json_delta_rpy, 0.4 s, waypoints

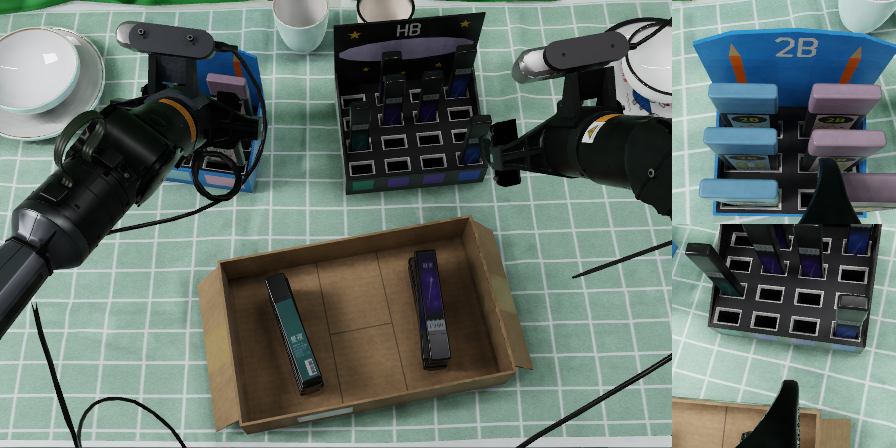R 370 -179 212, 51 27 -82, 29 -95 -13, 81. L 424 146 183, 66 -10 -75, -15 -99 1, 45. Camera 4 -2 851, 39 2 -92, 1 -100 -1

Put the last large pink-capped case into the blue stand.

{"right": {"position": {"x": 17.9, "y": -9.1, "z": 0.4}, "rotation": {"roll": 5.4, "pitch": -2.5, "yaw": -2.6}, "grip": 0.82}, "left": {"position": {"x": 1.0, "y": 1.1, "z": -10.1}, "rotation": {"roll": 0.5, "pitch": -0.2, "yaw": 0.1}, "grip": 0.00}}
